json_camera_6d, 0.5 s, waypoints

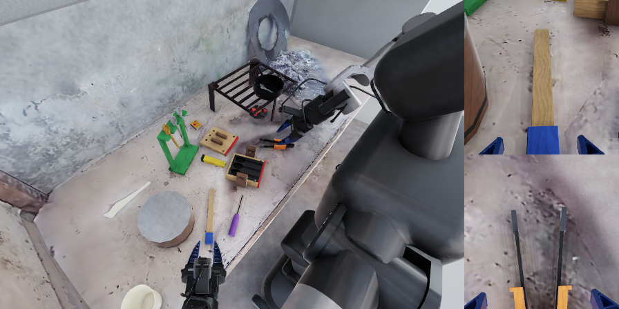R 208 -76 888, -57 42 70, 11 -81 57, 64. L -78 288 645, 0 -57 82, 100 1 1, 45. Camera 750, 0 -57 -82
{"right": {"position": [0.208, -0.076, 0.888], "rotation": [-0.812, -0.404, -0.422, 0.106, -0.812, 0.575], "gripper": 0.064}, "left": {"position": [-0.078, 0.288, 0.645], "rotation": [0.009, -0.818, -0.574, 1.000, 0.007, 0.006], "gripper": 0.045}}

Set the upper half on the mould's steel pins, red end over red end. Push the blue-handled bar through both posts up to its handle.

{"right": {"position": [0.207, -0.097, 0.859], "rotation": [-0.810, -0.405, -0.424, 0.107, -0.813, 0.572], "gripper": 0.064}, "left": {"position": [-0.078, 0.288, 0.645], "rotation": [0.004, -0.817, -0.576, 1.000, 0.003, 0.003], "gripper": 0.046}}
